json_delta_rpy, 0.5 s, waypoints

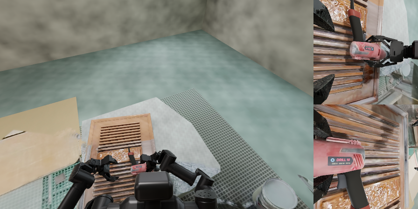R 359 109 149, -10 63 -77, 99 14 -1, 74. L 322 245 252, 14 -61 -78, -98 -21 0, 95. Camera -106 -18 1414, 68 -1 -73, -2 -100 0

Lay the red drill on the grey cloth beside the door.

{"right": {"position": {"x": 78.8, "y": -150.5, "z": 3.1}, "rotation": {"roll": -0.6, "pitch": -0.1, "yaw": -14.6}, "grip": 0.35}, "left": {"position": {"x": -0.1, "y": -0.2, "z": 0.1}}}
